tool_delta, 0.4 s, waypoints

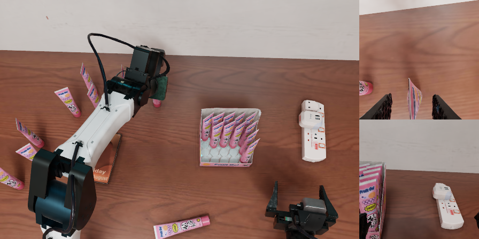R 270 682 157, 16 6 99, 98 -15 -15, 96. L -79 732 485, 14 76 63, 98 0 -21, 33. Camera 878, 0 90 44, 100 0 0

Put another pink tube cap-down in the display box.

R500500500500500500500 L499500501500500500467
